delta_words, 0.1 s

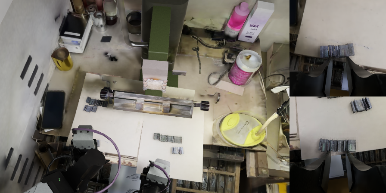R 55 879 131, 25 53 81, 96 -4 -27, 28. L -172 881 222, -1 58 82, 100 0 1, 25. Camera 901, 2 90 43, 100 -2 0

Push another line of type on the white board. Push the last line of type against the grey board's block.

R left 9 down 4 away 3 ccw 1 tipleft 2 open 1 L right 2 down 5 tipnear 1 cw 1 tipleft 1 open 1
